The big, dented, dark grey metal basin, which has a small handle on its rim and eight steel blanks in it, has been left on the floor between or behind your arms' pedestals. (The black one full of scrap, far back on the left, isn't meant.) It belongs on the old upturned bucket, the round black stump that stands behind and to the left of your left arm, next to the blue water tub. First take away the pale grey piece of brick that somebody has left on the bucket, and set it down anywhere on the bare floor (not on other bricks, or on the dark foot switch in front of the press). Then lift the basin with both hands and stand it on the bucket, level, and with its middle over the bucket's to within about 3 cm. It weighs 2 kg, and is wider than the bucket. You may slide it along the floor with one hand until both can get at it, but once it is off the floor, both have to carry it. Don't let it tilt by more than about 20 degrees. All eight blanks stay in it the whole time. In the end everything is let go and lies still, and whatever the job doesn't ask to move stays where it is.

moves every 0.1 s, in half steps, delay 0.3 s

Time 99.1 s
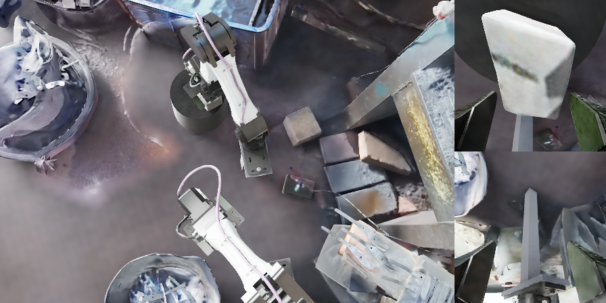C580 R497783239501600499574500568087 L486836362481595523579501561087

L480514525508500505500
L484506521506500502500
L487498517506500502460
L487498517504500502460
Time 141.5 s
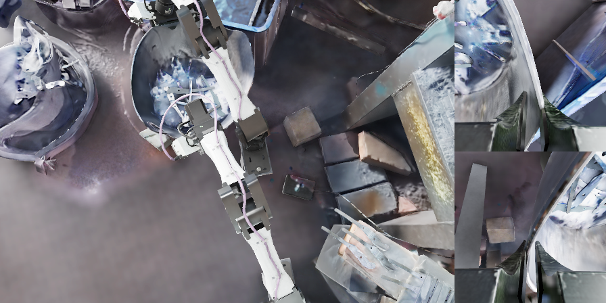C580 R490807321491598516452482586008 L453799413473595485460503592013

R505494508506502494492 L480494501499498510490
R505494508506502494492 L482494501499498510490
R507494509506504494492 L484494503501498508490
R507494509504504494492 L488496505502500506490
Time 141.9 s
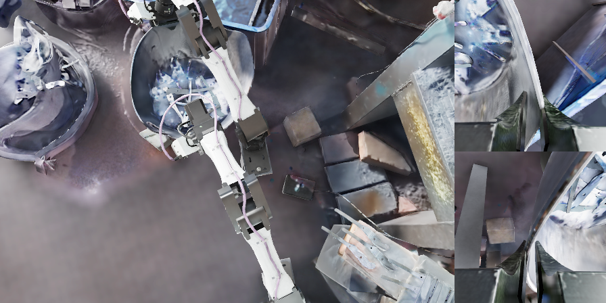C580 R490807321491598516452482586008 L453799412471594484459503591013

R509494509504504494492 L494498506
R509494509504504494492 L496498506
R509496509 L496498506
R507496509 L496498506
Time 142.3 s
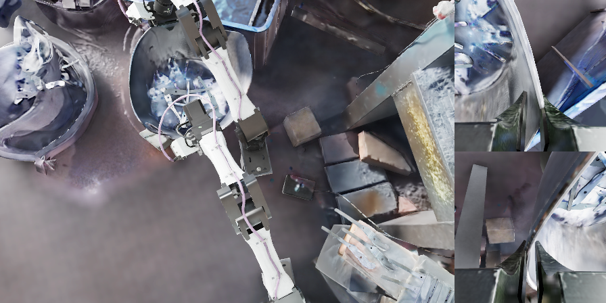C580 R489807321492598517452482586009 L451799412469594483459503591013

R507496509 L498498506
R506496506 L498498506
R506498506 L498498506
R504500504 L500498504
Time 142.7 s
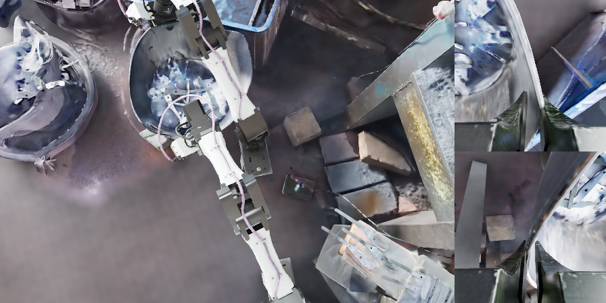C580 R490806321494598518452482586008 L451799412469593483458502591013

R504500504 L502498504
R504500502 L502500504
R504498502
R504498502
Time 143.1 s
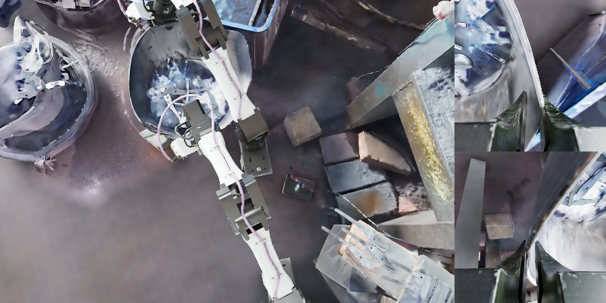C580 R490806321495598518451482585008 L451799412468593483458502591013

R504500502
R504500502
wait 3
R506516498 L506514500
R510532497 L510530499
R510544497 L512542497
R511552493 L514548495
R509554491 L515544493
R507544490 L513534493
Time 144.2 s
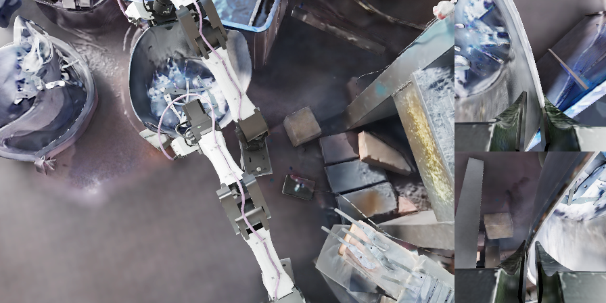C580 R491807322495598519452481586008 L450801413467593485458500591014

R507540488 L513534491
R507540486 L515538489494500496490
R509544485 L515544487494500496490
R509546485 L515548487494500496490
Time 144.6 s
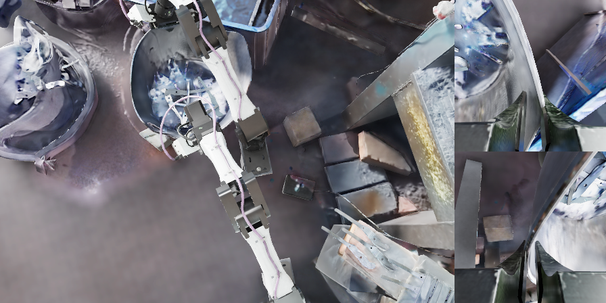C580 R491811323494598520453479586008 L450803414466593486459498591014

R509548483 L515552485492500495490
R509544483 L517548485492500495490
R509538481 L515542485492500495490
R509532481 L515536485492500495490
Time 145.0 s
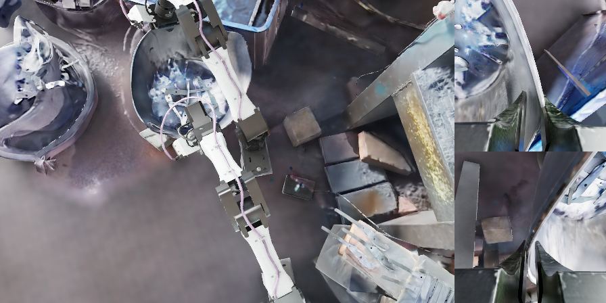C580 R491813323494598521453479586008 L450805414466593487459498591014

R509532481 L517536483492500495490
R509532481 L517536483492500495490
R509532481 L517536483492500495490
R509532481494498502492 L517534483492500493490
R508530479492498501492 L519532483492500493490
